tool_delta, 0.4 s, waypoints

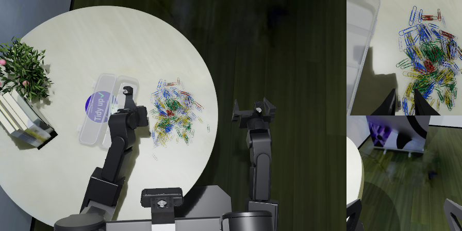R 273 1311 383, -6 38 92, 100 0 6, 100. L -112 1309 342, 31 86 41, 94 -34 -1, 21. Camera 1409, 0 97 25, 100 0 0

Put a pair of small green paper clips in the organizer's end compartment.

R496502502500499500499 L485545514508477532499
